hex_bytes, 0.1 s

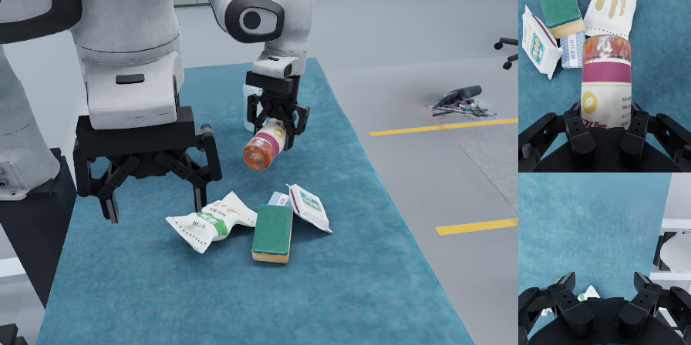R -116 342 364, -2 100 -2, -98 -2 -22, 85. L 31 551 808, -12 97 -23, -90 0 44, 61. Camera 642, 0 62 78, 100 0 0

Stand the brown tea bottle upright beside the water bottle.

8008008008008008000047F48177D87FC7DE7FDC0B
